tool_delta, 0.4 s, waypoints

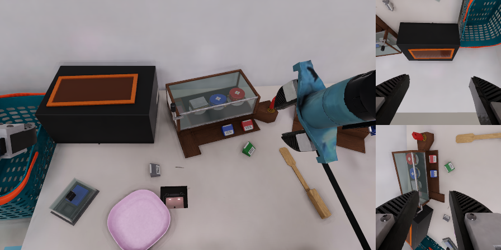R 191 367 311, -12 83 54, 22 55 -81, 47. L -287 276 210, -3 64 77, -100 -1 -3, 96. Camera 752, 0 77 63, 100 0 0

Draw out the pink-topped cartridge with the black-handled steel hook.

R632494516506568473501
